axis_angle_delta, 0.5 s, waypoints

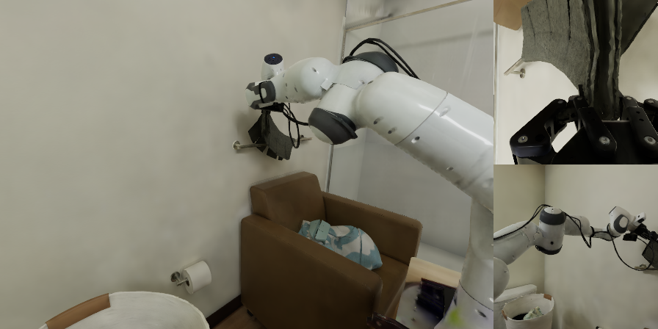R 819 -410 463, 54 -64 -55, 80 58 11, 36. Camera 131 530 458, 64 -73 -24, -75 -66 1

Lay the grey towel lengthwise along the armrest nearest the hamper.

position: -1.5 1.2 0.6; rotation: 0.21 0.73 0.66 4.9; gripper: 0.0
